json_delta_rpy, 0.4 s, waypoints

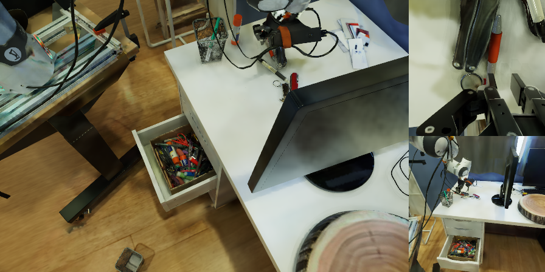R 610 -383 33, 21 28 -94, -80 59 0, 25. Camera -42 -685 662, 34 31 -89, 66 -75 0

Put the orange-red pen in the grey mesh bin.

{"arm": {"position": {"x": 9.4, "y": -0.2, "z": -6.9}, "rotation": {"roll": 0.0, "pitch": -0.1, "yaw": -1.5}, "grip": 0.27}}
